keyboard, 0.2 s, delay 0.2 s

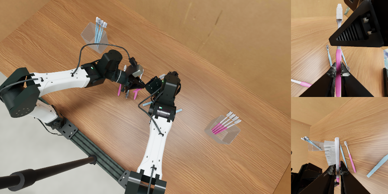R 42 755 273, -21 65 73, 61 67 -42, 5. L -8 774 259, 87 44 -21, -1 -42 -91, 11. Camera 946, 1 97 26, 100 -1 0

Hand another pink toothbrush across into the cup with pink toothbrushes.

R> x5 L> z25
